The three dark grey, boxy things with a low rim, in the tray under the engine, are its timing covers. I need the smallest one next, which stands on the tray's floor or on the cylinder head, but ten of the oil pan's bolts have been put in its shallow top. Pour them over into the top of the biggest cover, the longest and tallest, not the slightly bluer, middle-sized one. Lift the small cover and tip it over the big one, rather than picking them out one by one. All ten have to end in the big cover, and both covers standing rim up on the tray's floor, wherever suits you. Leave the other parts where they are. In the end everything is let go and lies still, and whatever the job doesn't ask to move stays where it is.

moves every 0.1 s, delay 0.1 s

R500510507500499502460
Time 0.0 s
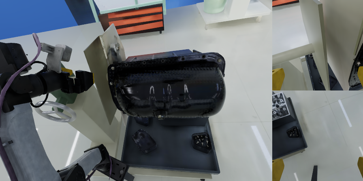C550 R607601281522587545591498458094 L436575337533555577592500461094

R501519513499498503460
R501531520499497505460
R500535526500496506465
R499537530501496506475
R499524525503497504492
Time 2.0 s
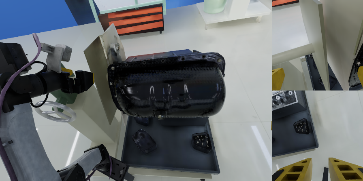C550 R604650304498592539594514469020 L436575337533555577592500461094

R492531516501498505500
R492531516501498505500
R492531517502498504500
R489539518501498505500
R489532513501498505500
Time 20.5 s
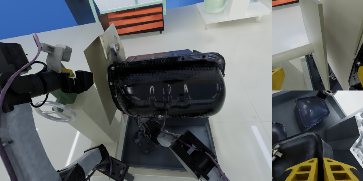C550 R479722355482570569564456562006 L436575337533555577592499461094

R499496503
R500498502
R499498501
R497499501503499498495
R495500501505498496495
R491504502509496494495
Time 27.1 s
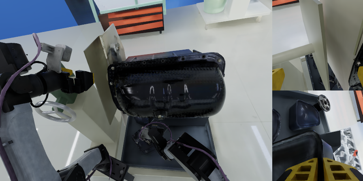C550 R482719348474552582533425558006 L436575337533555577592499461094

R522495497476499521495
R523500494475499521495
R523504491475499520495
R522505490474499520495
R519513489475499520495
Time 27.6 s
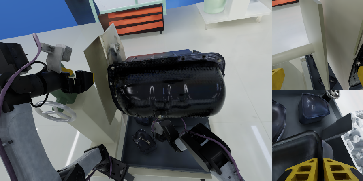C550 R496723349464565567550453573006 L436575337533555577592499461094

R516518489475499521495
R508516489479498517495
R509525484477498517495
R513535478474498518495
R517544472470498519495
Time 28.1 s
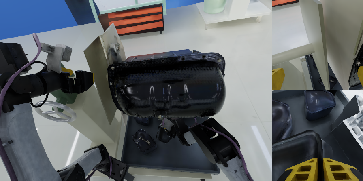C550 R504726350452568555557477579006 L436575337533555577592499461094

R522548469467498520495
R521547467466498521495
R516542466466498522495
R511539464466498523495
R509537461465498524495
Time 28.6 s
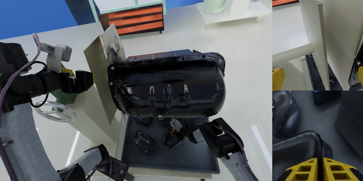C550 R514743347440570539561507579006 L436575337533555577592499461094

R507537459467498522495
R506535457470498520495
R503530457473498517495
R499521461476498515495
R496516467480498513495
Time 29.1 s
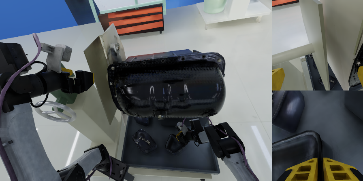C550 R520756342430566527559531575006 L436575337533555577592499461094

R495512473483498512495
R495512475484498510495
R496512474484498510495
R497512473483499509495
R497513472483499509495
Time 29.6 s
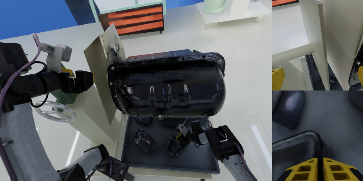C550 R520760341428565526557534575006 L436575337533555577592499461094

R498514471483499508495
R497514473489497504495
R497515474494496500495
R498515474494496500495
R500515475494497500495
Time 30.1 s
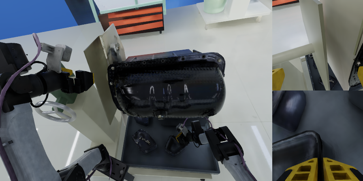C550 R519761342426563525556536575006 L436575337533555577592499461094

R500515475493497500495
R500515475493497500495
R500515475492497500495
R500515475492497500495
R500515475492497500495
R500515475492497500495
R500515475492497500495
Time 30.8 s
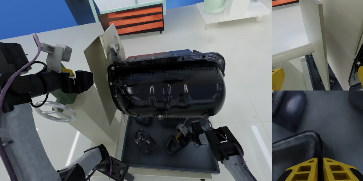C550 R519760342426562526555535575006 L436575337533555577592499461094

R500515475492498500495
R501515476492498499495
R501515477491499499495
R502516477491499499495
R502516477491499499495
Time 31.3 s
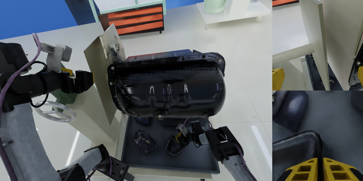C550 R519760342425561525554535577006 L436575337533555577592499461094

R502516477491499499533
R502516477491500499533
R502515478490500499522
R501510484491501500500
R501506489492501500500
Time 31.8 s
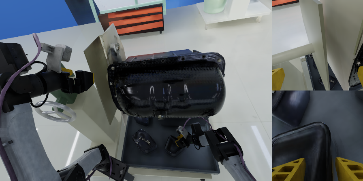C550 R519763338425562523553535578038 L436575337533555577592499461094

R501505491492502500500
R504499491492502500500
R507494491492502500500
R513480494492502500500
R518463501493502500500
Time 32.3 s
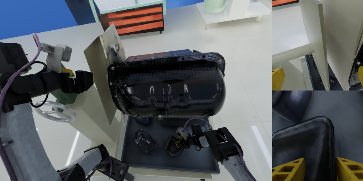C550 R519764336426563522553535577038 L436575337533555577592499461094

R522450508495503499500
R523441517499504499500
R517446521501504498500
R513456519501505497500
R508474511498504497500
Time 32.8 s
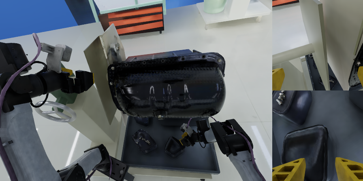C550 R526749337428565523555533577038 L436575337533555577592499461094

R506486504496504498500
R505491502495503500500
R503490502495503501500
R503489502495503501500
R503489502495503501500
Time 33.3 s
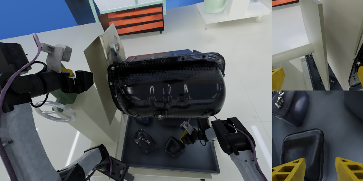C550 R527747339430567525557530577038 L436575337533555577592499461094

R503489502495503501500
R503489502495503501500
R502489503495503501500
R502489504496503501500
R502489504497503502500
R502489505497503502500
R502489505497502502500
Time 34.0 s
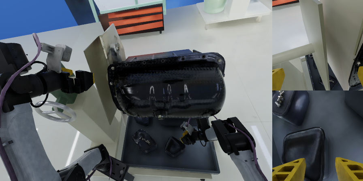C550 R527747338431568524557531576038 L436575337533555577592499461094

R502488506497503502500
R502488506497503502500
R502488506497503502500
R502488506497503502500
R502488506497502502500
R502488506497502502500
R502488506497503502500
R502488507498503502500
R502487507498503502500
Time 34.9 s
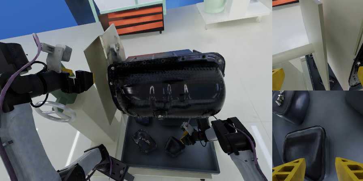C550 R527747337431568523557532576038 L436575337533555577592499461094

R502487508498503502500
R502488507498503502500
R502487507498503502500
R502487508498503502500
R502487508498503502500
R502488507498502502500
R502487508498502502500
R502487508498503502500
R502487508498503502500
R502487508498503502500
R502487508498503502500
R502487508498503502500
R501489507499502502500
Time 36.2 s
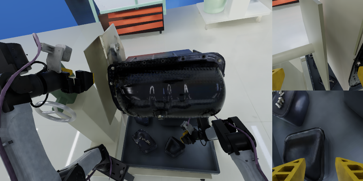C550 R527746338431568524557532575038 L436575337533555577592499461094

done
